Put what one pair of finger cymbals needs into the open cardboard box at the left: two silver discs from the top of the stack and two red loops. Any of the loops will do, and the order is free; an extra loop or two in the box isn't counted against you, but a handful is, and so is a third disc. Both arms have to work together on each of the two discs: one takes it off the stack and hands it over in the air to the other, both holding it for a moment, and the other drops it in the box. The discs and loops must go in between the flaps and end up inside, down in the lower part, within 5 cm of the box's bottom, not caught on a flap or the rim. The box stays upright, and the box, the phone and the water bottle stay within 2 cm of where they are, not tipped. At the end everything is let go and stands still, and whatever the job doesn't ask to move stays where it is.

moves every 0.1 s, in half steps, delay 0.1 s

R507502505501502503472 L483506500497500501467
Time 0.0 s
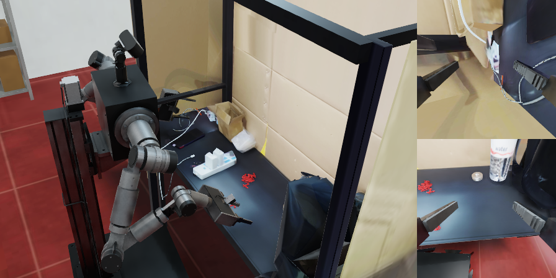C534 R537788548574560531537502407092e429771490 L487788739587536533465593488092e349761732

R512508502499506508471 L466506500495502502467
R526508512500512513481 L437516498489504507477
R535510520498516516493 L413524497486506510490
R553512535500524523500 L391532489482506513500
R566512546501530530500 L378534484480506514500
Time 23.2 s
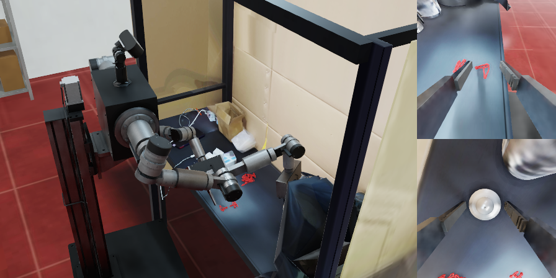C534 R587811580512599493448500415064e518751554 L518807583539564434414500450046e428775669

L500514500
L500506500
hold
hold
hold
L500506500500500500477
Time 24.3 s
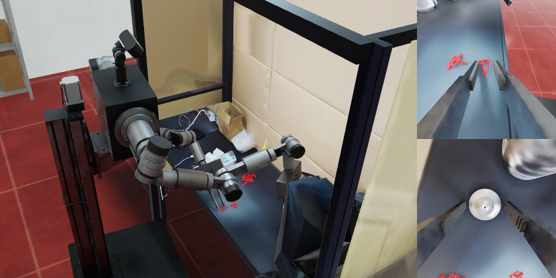C534 R587811580512599493448500415064e518751554 L518812583539564434414500450023e427775669

L500508500
L499506502e493500491
Le493500491
hold
hold
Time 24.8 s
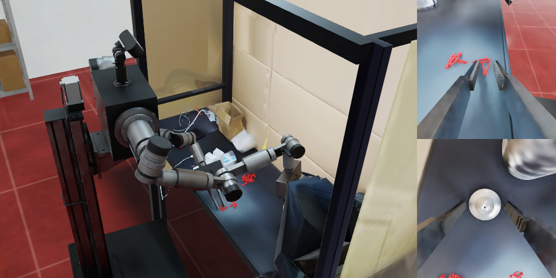C534 R587811580512599493448500415064e518751554 L518813583539563433414500449023e426775668

hold
L500502500
R500502500 L501504498
L501502498500500500477
L500502500500500500477
L499502502500500500486
hold
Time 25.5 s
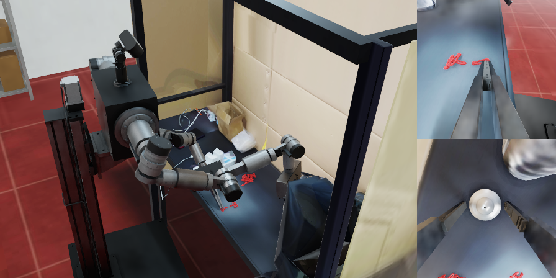C534 R587811580512599494448501415064e518751554 L518813583539563433414500449000e426775668

L499492502
L500484500
L502468507500496500500
L502454511498494499500
L506444541491480496500
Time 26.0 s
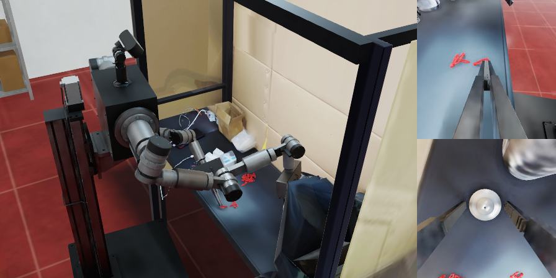C534 R587811580512599494448501415064e518751554 L518808585540564434415500448000e423776668

L509438572485466494500
L507446588483462494500
L510448593484460492500
L509454595483458494500
L510458598483458494500
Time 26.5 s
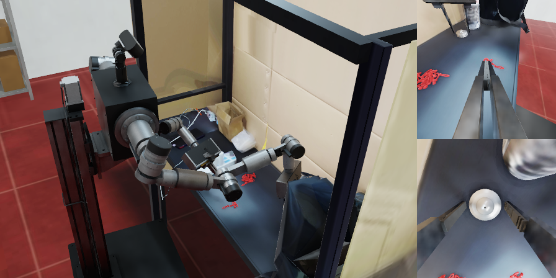C534 R587811580512599494448501415064e518751554 L521792607566551444438495422000e407780666

L511460600481458493500
L511462602481458493500
L510466600483460494500
L510468598483460494500
L509476574487470495500
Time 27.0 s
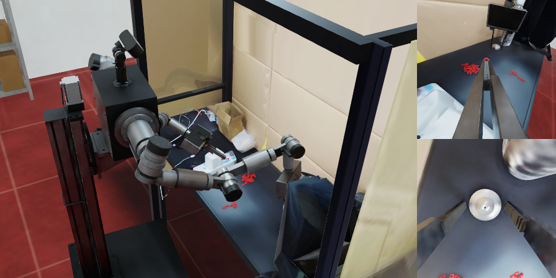C534 R587811580512599494448501415064e518751554 L525782634586538467471484406000e393778659

L504484551490480498500
Re496498509 L502492524494490500500
Re496498509 L502498507e498502506
Le501506509
hold
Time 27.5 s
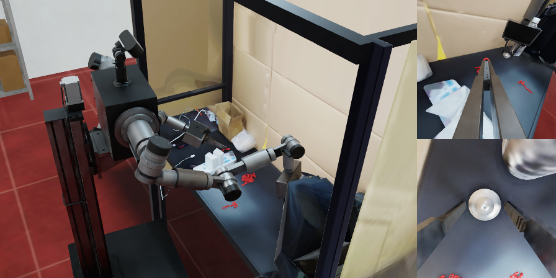C534 R587811581511599494448500415064e518750555 L525779641589536473479480404000e389776656

hold
hold
hold
hold
hold
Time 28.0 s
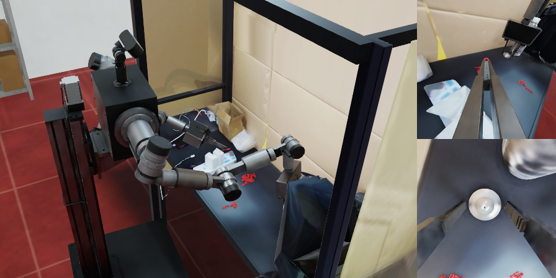C534 R587811580511599493448500415064e518750555 L525779641589536473479480404000e390776656

L502496518502496501500
L504492534502492501500
L507486560504484501500
L510482581503478503500
L513478603503472503500e528504506
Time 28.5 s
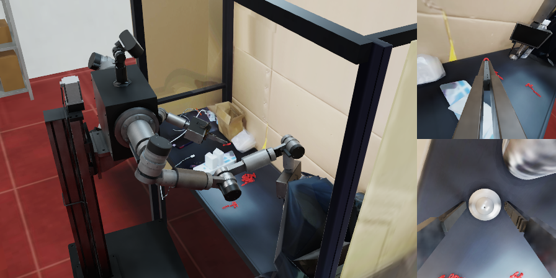C534 R587811580511599493448500415064e518750555 L527777653591538484490482402000e392775654

L516474617506468502500e534510517
L516474621508468501500
L515474621506466500500
L515476619504464500500e543502510
L515478619504464500500e549508523
